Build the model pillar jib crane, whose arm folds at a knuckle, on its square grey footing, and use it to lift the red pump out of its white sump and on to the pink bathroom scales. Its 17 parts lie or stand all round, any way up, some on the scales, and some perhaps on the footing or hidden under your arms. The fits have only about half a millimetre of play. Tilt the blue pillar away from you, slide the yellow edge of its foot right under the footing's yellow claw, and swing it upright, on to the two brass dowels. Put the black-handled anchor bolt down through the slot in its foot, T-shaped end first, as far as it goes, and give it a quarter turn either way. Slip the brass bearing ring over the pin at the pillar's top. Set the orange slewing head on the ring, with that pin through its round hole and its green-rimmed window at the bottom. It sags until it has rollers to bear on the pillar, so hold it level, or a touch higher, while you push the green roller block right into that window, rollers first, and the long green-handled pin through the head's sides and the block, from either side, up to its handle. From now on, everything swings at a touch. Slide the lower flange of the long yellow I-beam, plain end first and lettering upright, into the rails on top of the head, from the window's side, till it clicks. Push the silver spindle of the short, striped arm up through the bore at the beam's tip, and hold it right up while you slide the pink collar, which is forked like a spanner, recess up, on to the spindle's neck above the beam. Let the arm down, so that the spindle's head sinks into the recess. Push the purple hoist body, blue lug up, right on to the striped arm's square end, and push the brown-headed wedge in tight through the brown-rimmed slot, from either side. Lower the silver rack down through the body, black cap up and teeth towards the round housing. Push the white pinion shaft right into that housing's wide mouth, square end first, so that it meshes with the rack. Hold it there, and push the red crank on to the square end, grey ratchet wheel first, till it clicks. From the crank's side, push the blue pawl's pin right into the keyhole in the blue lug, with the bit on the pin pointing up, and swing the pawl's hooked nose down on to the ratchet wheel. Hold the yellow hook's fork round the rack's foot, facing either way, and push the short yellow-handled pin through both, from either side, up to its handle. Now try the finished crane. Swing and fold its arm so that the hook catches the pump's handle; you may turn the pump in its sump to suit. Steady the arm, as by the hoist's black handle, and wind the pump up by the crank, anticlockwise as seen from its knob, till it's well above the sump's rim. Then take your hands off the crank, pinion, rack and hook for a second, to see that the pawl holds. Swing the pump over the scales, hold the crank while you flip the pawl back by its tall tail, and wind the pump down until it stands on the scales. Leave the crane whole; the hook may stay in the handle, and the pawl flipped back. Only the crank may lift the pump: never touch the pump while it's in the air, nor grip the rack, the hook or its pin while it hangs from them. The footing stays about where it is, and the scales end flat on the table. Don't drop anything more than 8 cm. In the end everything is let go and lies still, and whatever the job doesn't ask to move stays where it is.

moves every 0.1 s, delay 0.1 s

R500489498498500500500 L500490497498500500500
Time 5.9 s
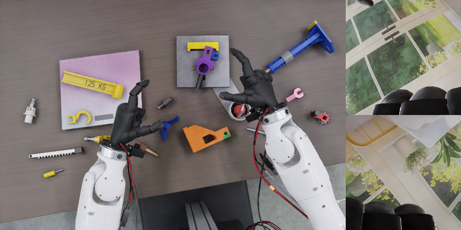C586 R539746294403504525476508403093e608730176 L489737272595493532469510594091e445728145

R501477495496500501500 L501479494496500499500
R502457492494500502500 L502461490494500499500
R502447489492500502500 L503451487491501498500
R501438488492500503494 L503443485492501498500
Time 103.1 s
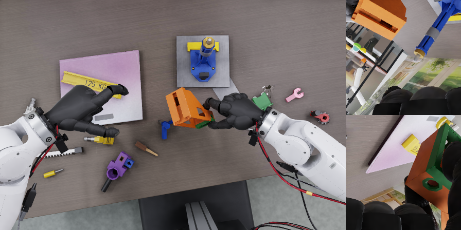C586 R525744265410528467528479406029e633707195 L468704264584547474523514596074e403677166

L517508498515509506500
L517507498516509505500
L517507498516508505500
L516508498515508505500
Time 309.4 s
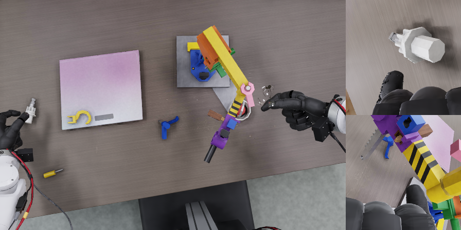C586 R560721266402501522498400496052e649664195 L385774268548532582429569514046e404679170

L493508499498496500500
L494508499498496499500
L495508498498497499500
L496507498498498500500
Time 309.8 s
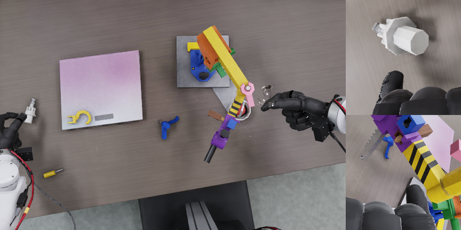C586 R560721266402501522498400496052e649664195 L382778267544534583429570508046e405680172

L497507498498498500500
L496507499499497500500
L495507499499497500500
L497505499
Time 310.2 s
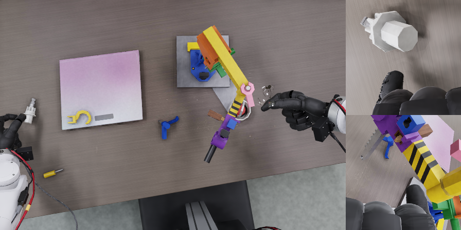C586 R560721266402501522498400496052e649664195 L381780267541536584429570504046e406682173

L499502499
hold
hold
hold
L504505500497499500486
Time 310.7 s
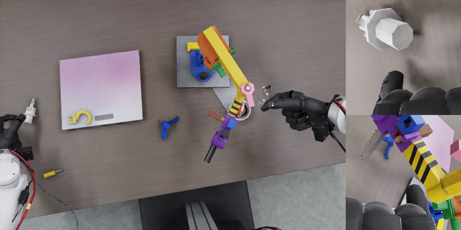C586 R560721266402501522498400496052e649664195 L380781267540536584429570503046e406682173

L508510500496498500486
L511509503498499500495
L510508502
L508508500
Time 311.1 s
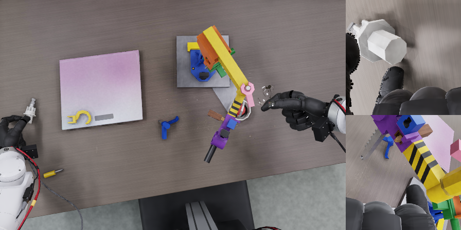C586 R560721266402501522498400496052e649664195 L382784267538539584428570500034e407683175

L507507500
L504505500500501499491
L501504499499501499491
L501503499499500500494
